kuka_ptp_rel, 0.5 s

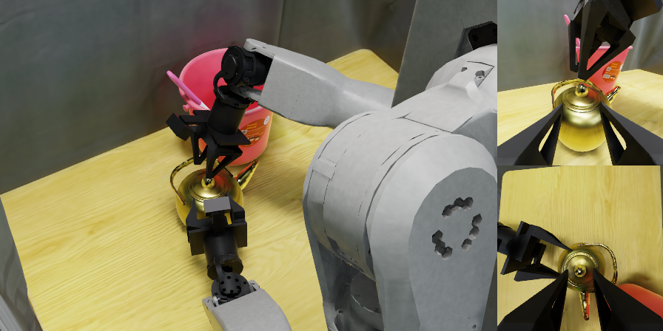R joints -19 -5 38 88 47 -40 84, 495 127 147, -5 47 -88, 100 -2 -7, 39. L joints -26 9 -6 -98 4 -16 13, 452 143 97, 93 -37 -5, -37 -93 0, 59. Camera -176 465 1014, 55 -35 -76, -54 -84 0

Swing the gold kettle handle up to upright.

R: PTP_REL {A1 -1.36, A2 -1.19, A3 5.74, A4 2.90, A5 11.07, A6 1.45, A7 -7.38}
R: GRIP(28.5)
L: GRIP(59.9)
